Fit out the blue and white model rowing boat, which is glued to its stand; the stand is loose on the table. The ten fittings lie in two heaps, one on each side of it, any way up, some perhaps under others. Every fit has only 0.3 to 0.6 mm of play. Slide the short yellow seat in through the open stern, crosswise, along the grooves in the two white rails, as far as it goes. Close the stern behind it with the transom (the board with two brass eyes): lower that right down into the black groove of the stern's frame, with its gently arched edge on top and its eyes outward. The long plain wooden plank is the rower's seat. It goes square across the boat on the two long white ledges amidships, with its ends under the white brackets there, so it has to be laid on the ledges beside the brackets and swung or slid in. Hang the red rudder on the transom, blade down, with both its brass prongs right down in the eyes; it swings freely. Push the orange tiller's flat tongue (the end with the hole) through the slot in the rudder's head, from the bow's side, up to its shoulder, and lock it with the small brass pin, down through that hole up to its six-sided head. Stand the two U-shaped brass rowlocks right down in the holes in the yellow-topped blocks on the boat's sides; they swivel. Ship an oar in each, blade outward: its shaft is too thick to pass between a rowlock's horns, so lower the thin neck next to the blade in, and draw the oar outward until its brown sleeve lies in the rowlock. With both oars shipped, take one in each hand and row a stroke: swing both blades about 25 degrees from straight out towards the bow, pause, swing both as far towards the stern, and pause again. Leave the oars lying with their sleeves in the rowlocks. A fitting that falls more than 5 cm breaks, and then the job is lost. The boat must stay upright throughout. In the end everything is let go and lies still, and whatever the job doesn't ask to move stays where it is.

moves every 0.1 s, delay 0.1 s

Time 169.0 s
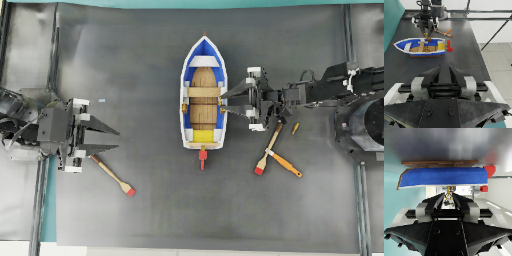C580 R510680301407537501499501400019 L451662274584554495495499400022

R502502501
R502502501
R501502501
R501501502
R501501503
R500501502
R500501502
R500501502
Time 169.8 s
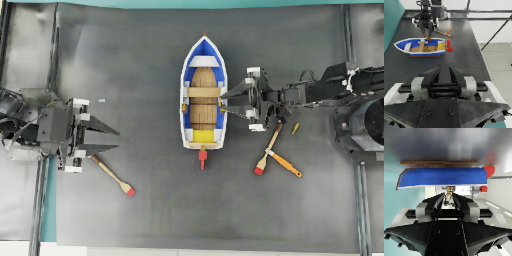C580 R510681301407537501500502400019 L451662274584554495495499400022

hold
R500501501
hold
R500500500
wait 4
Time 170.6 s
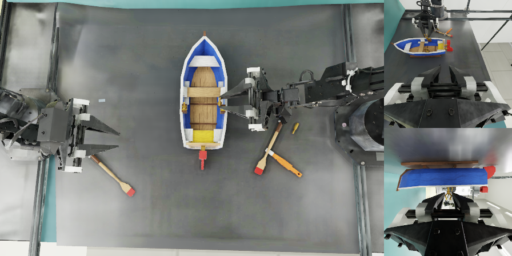C580 R510681301407537501499501400020 L451662274584554495495499400022

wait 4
R501500500
hold
R501501501
R501502501
R501503501
R501504501
R501505501
R501505502
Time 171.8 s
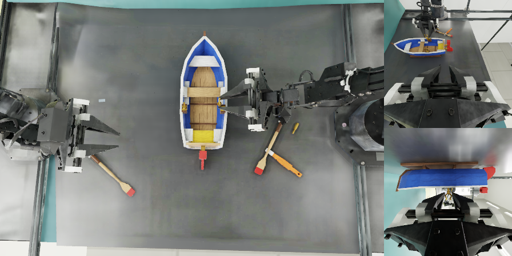C580 R510682301407537501500501400020 L451662274584554495495499400022

R501505502
R501504501
R501504502
R501503502
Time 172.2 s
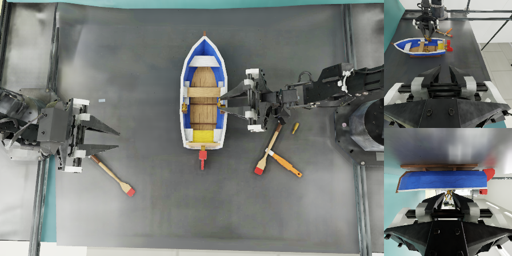C580 R510683300407537501500501400020 L451662274584554495495499400022

R501503502
R501502502
hold
R502501502
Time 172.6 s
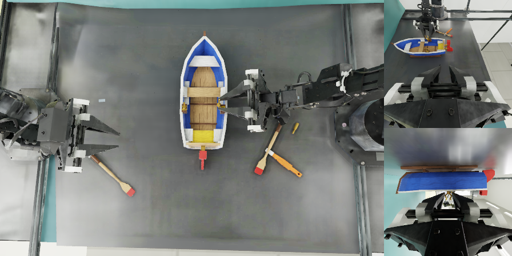C580 R509684301407537501500501400020 L451662274584554495495499400022

R501500502
hold
hold
hold
R502501501
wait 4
R500495500
R500490500
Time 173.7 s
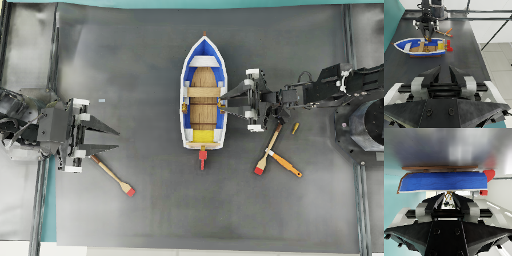C580 R510684301407537501500501400020 L451662274584554495495499400022

R500487500
R500486500
R499488500
R499490500
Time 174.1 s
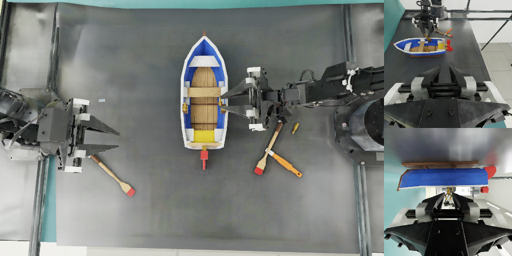C580 R510681301407538501500502400020 L451662274584554495495499400022

R499493499
R499494498
R501496496
R503497494
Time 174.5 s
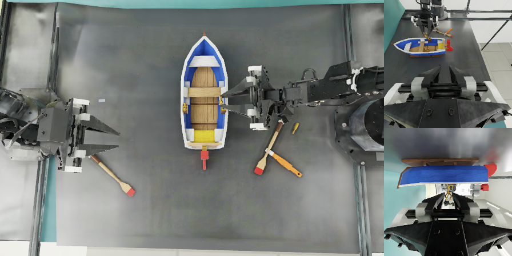C580 R510679301407538501499502400020 L451662274584554495495499400022

R503498493
R503499491
R502498493
R501499494
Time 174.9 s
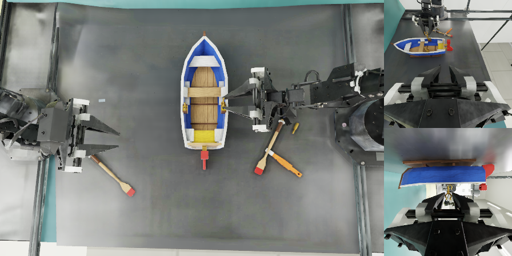C580 R512679300408538502499501400020 L451662274584554495495499400022

R500499495
R499499495
R499499496
R498498496
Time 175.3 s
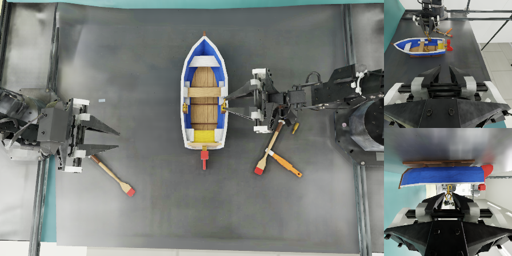C580 R513679299407538502498501400020 L451662274584554495495499400022

R498499496
R499499496
R498498497
R499499499
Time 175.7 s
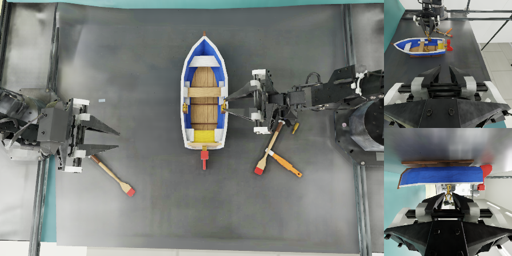C580 R513679299407538501499501400020 L451662274584554495495499400022

R498498499
R499499500
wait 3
R500501501
R501502502
R501503502
R501504501
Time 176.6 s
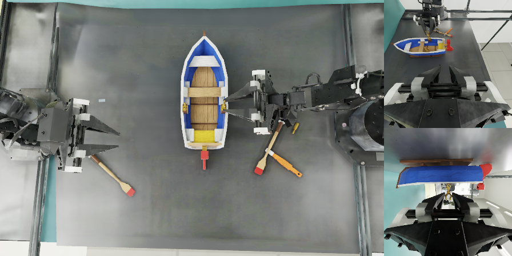C580 R512679298407537501500501400020 L451662274584554495495499400022

R502504502
R502504502
R502504502
R502504502
R502504502
R502504502
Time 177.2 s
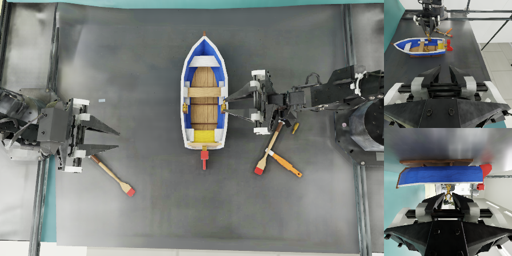C580 R512679298407537501500501400020 L451662274584554495495499400022

R501502501
R501502500
R501502500
R501502500
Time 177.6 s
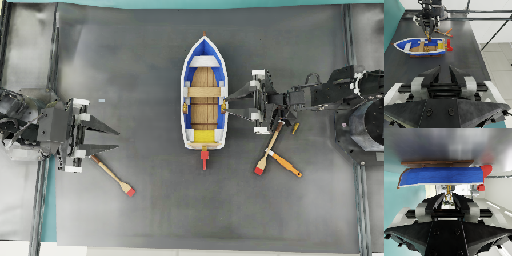C580 R513680299407537501499501400020 L451662274584554495495499400022

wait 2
R500501500
hold
R500502500
hold
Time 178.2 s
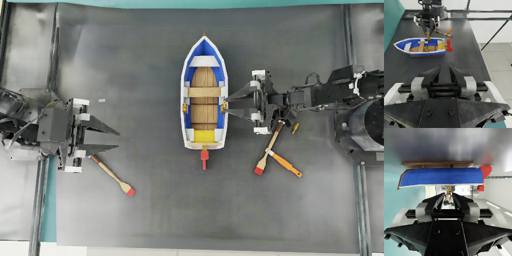C580 R513680299407537501499501400020 L451662274584554495495499400022

R500502500
R499502500
R500503500
R500504500
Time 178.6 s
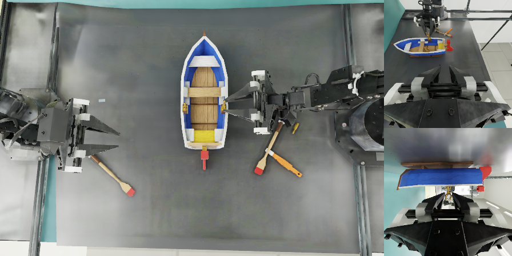C580 R513680298407537501500501400020 L451662274584554495495499400022

R500505500
R500500500500500500490
R500500500
hold
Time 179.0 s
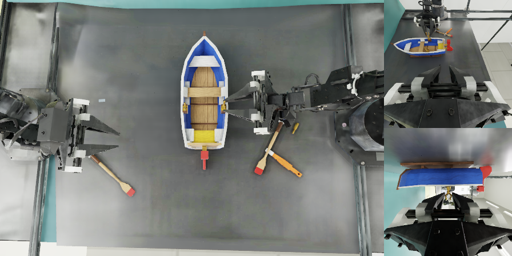C580 R512681298407536501500502400020 L451662274584554495495499400022

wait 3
R501502500
R501502500
R501503500
R501502499
R501503499
R501502498
R501503498
R501503498
